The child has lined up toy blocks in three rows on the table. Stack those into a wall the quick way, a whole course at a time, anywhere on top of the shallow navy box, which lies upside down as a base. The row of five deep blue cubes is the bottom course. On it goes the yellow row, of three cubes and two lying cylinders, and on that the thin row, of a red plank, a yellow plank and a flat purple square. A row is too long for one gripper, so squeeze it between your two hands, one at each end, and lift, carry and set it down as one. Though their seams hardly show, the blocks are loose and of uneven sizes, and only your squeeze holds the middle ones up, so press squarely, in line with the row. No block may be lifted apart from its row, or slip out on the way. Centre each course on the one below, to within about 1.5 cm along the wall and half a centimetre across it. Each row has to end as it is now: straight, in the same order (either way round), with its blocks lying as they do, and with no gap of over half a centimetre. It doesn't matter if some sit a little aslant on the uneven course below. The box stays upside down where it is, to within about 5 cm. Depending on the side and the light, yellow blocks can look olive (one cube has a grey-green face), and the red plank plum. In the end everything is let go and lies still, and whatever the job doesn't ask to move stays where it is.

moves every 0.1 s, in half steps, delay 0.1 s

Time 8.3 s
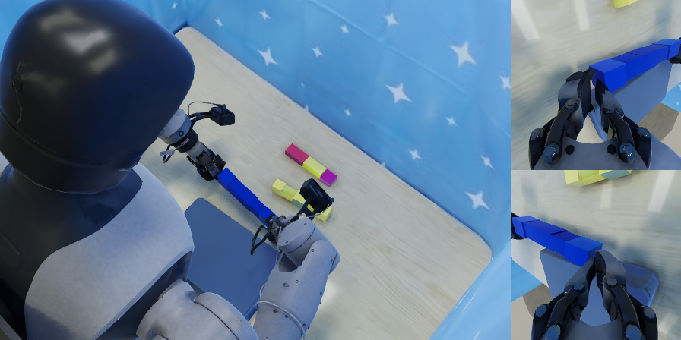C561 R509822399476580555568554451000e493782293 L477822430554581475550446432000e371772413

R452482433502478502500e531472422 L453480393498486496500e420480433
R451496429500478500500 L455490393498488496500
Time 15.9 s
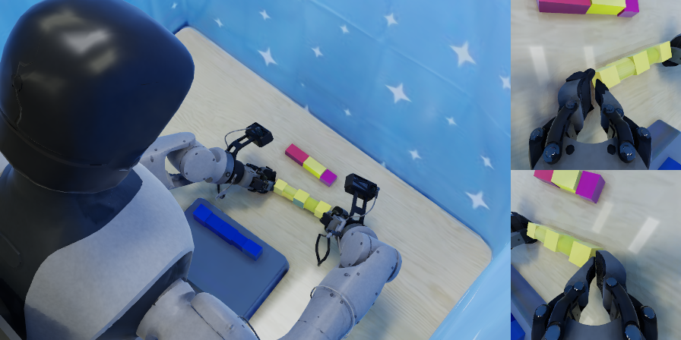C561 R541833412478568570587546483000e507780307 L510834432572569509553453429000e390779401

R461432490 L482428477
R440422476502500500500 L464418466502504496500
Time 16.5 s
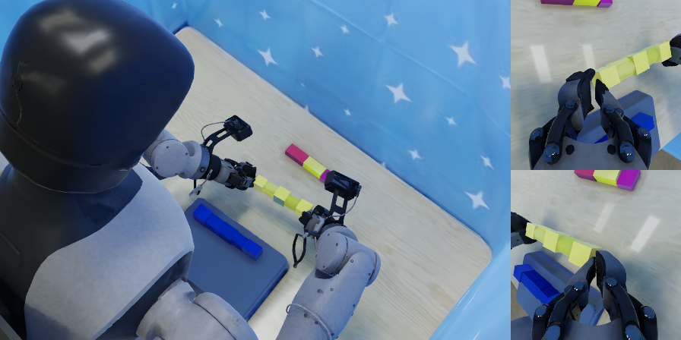C561 R527815403481568571587545480000e497782293 L496816424573568507551453428000e375777397

R396476449e445484417 L420472439500506498500
R394482447502500504500e445476417 L420478439500508498500
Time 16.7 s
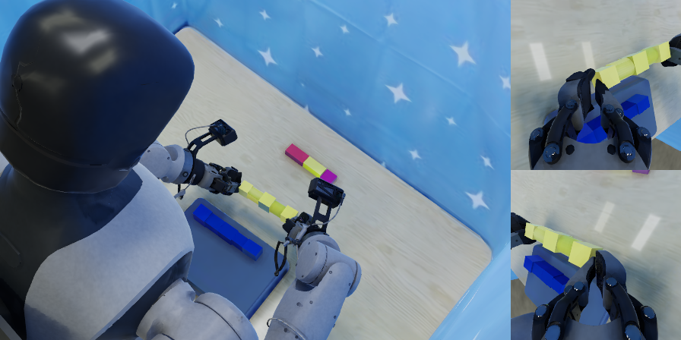C561 R519812398483568571587545478000e490781286 L488813419573568506550453427000e366774394

R396492449500500504500 L420488439498508498500
R399496452 L424494443498506498500
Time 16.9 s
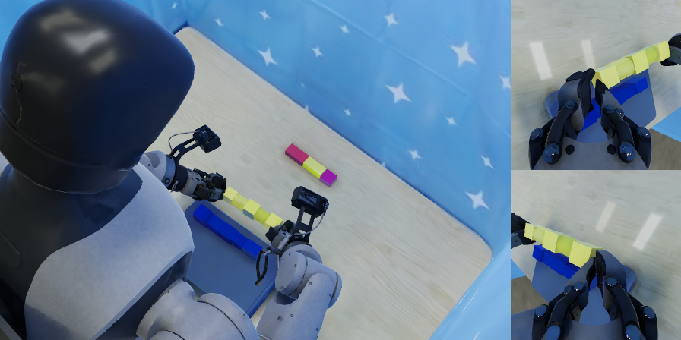C561 R510811393484568572586545477000e485779278 L480812414573568505548454425000e357770391

R422498467 L445498455
R442500478 L466498466
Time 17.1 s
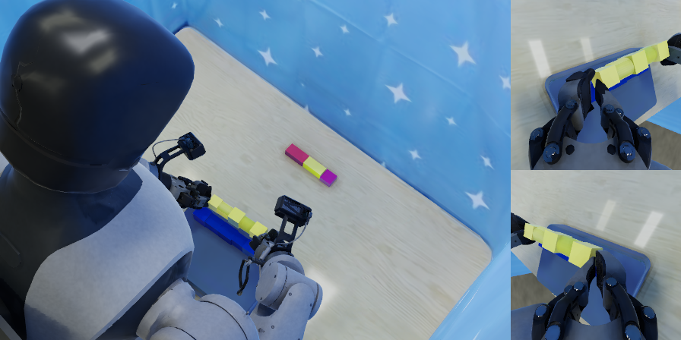C561 R502811388484568572586545476000e480776272 L473812409573568504547454425000e350765388

R465498492 L487494481
R476496500 L499494488
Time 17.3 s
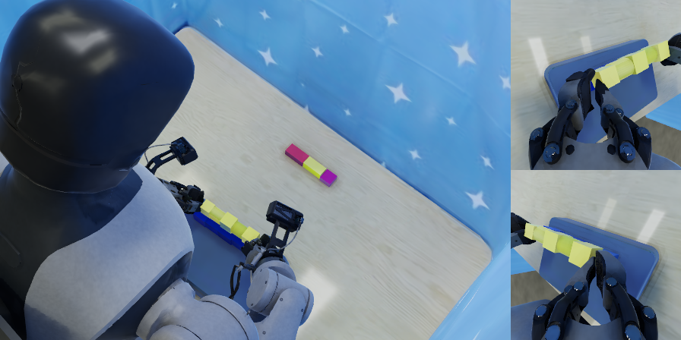C561 R499812386484568571586545476000e477775269 L469812407573568504547454425000e347762387

R482494505 L503492492e503502490
R484494505 L505492492
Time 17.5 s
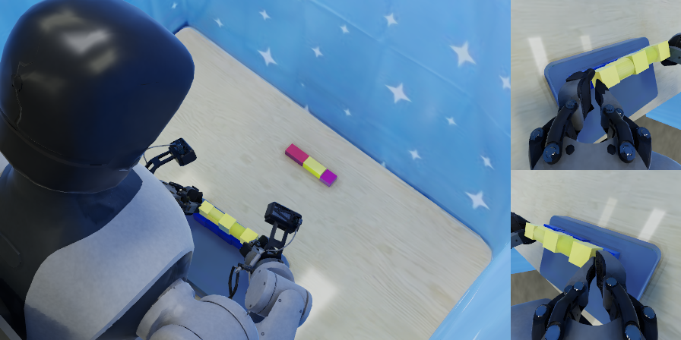C561 R499812386484568571586545476000e477774269 L469813407573568504547454425000e346762387

R484494505 L505492492
R484494505 L505490492
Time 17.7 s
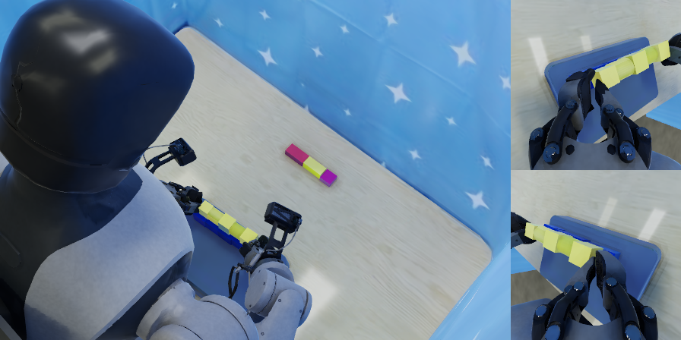C561 R499812386484568571586545476000e477774269 L469813407573568504547454425000e346762386

R484494505 L505490492
R484494505 L505490492
R484494505 L505492492
R484494505 L505492492
R484494505 L505492492
R484494505 L505492492
R484494505 L505492492
R480500503502500502500 L503496492
R478504501 L501500492498506498500
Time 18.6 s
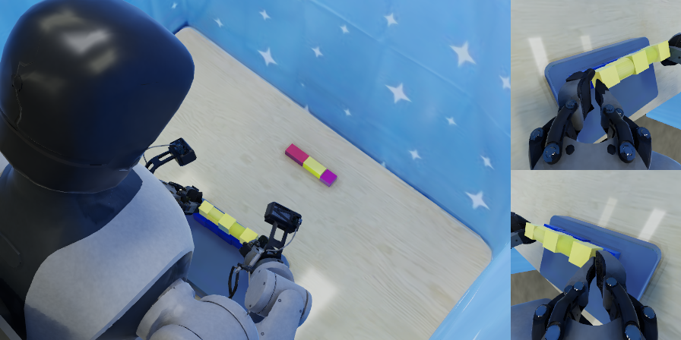C561 R499812386484568571586545476000e477774269 L469812407573568504547454425000e346762386

R476510502502500504500 L502508494498506498500
R480512505 L504512496
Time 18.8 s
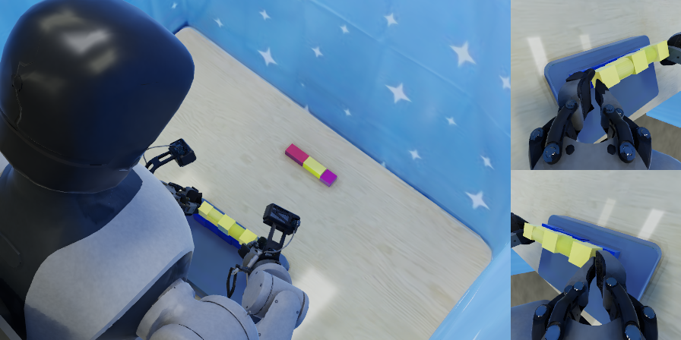C561 R498813385485568572586545475000e476774268 L469813407573568502546453424000e346762386

R480508505 L504508494
R482504505 L503500492
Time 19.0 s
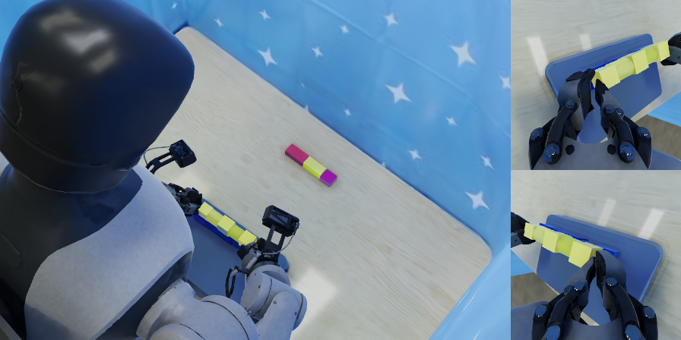C561 R498815385486568572586545475000e475773268 L468815407573568502546454424000e346762386

R490502503 L502498496
R496502500 L498500500
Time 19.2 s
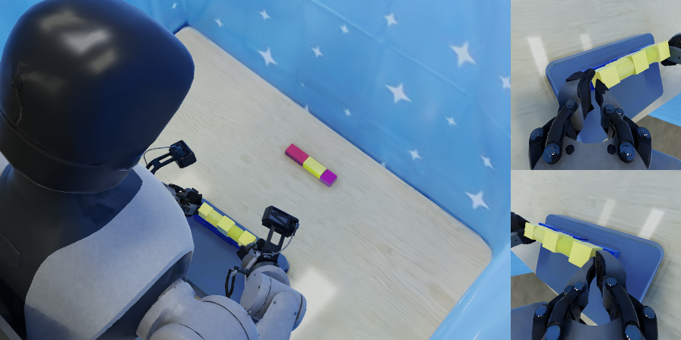C561 R498815385485568572586545475000e475773268 L468816407573568502546454424000e346762386

R502500496 L492500505
R508500493 L489502509
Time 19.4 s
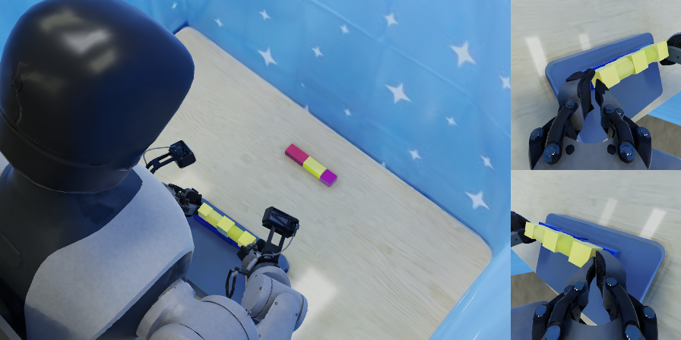C561 R498815385484567572585546476000e475773268 L468816407574568501545453424000e346762387

R527496488 L482496525
R545492485 L477492542
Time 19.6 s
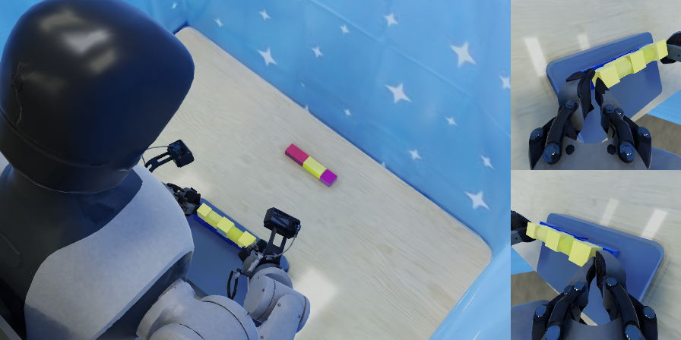C561 R499815384483567572585547476000e476773267 L467816408574567500544452424000e345761387

R575496507496504502500 L503494570498502504500
R594504530494504504500 L528500592493502508500
